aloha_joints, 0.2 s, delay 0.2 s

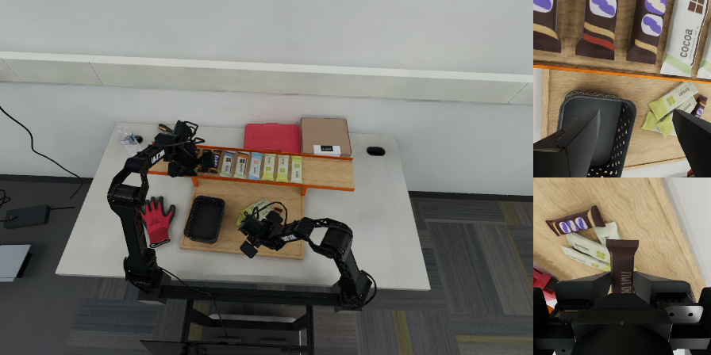R joints 63 118 51 2 16 4, 218 -7 134, 43 24 -87, -78 59 -22, 28. L joints -7 118 84 -48 18 -16, 406 232 239, 12 -34 -93, 12 -93 35, 53. Camera -164 -39 1213, 51 1 -86, 7 -100 3
[-0.117, 2.062, 1.471, -0.832, 0.318, -0.287, 0.66, 1.108, 2.052, 0.883, 0.040, 0.282, 0.067, 0.35]

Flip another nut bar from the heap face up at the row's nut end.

[-0.166, 2.122, 1.568, -0.985, 0.419, -0.358, 0.67, 1.139, 1.972, 0.772, 0.230, 0.404, 0.032, 0.16]
